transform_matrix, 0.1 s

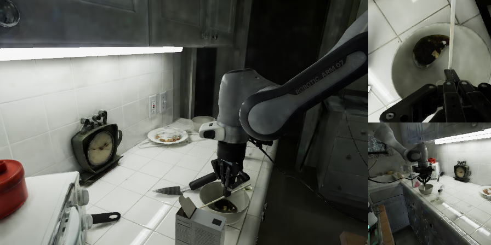R 506 -8 84, -1 2 -100, -87 48 2, 3. Camera 382 536 492, 42 -84 -34, -89 -45 2
matrix: -0.485 -0.874 -0.012 0.506 -0.874 0.485 0.020 -0.008 -0.012 0.020 -1.000 0.084; gripper: 0.003

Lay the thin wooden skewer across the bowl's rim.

matrix: -0.492 -0.870 -0.005 0.513 -0.870 0.492 0.005 -0.008 -0.002 0.007 -1.000 0.081; gripper: 0.000
